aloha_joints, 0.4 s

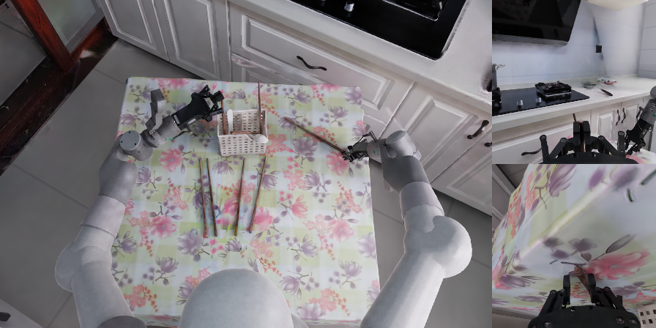R joints 81 35 -120 -34 -106 -20 -45, 620 -326 22, 36 33 -87, -68 73 0, 23. L joints -55 30 54 -54 -69 -10 -46, 642 83 297, 51 -84 21, -86 -50 9, 4. Camera 39 1 1243, 40 0 -92, 2 -100 1
[-0.954, 0.521, 0.939, -0.945, -1.207, -0.172, -0.811, 0.06, 1.410, 0.611, -2.086, -0.599, -1.852, -0.344, -0.784, 0.32]

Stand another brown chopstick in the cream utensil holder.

[-0.943, 0.499, 0.938, -0.909, -1.206, -0.188, -0.827, 0.00, 1.399, 0.605, -2.082, -0.587, -1.847, -0.336, -0.783, 0.33]
